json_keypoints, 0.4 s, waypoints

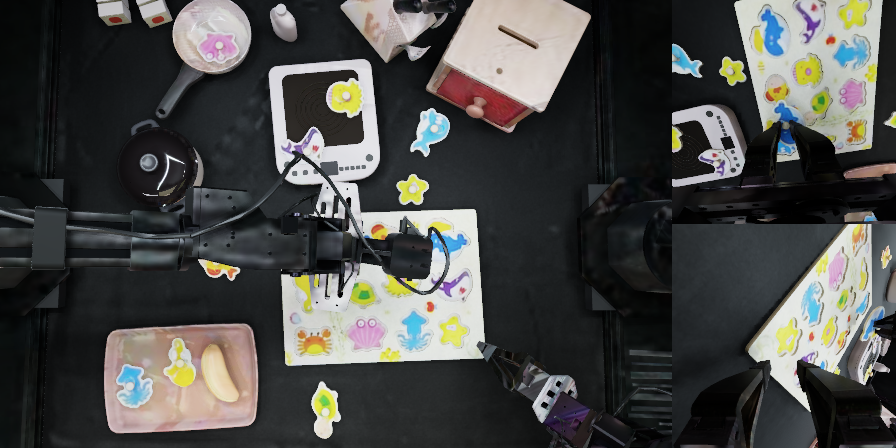R -149 -226 43, 40 60 -69, 36 59 72, 22. L -2 -31 65, 2 -30 -95, -100 8 -4, 10. Camera -12 3 677, 7 -2 -100, 1 -100 2
{"right": {"points": [-196.2, -298.3, 125.8, -156.3, -238.2, 27.6, -141.0, -213.5, 58.0]}, "left": {"points": [-3.9, 5.6, 179.3, -17.0, -29.5, 64.4, 12.8, -32.0, 65.6]}}

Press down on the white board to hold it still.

{"right": {"points": [-196.1, -298.4, 125.8, -156.4, -238.5, 27.3, -140.8, -213.3, 58.2]}, "left": {"points": [9.4, -108.6, 185.8, 0.7, -141.9, 70.4, 20.6, -144.1, 71.3]}}
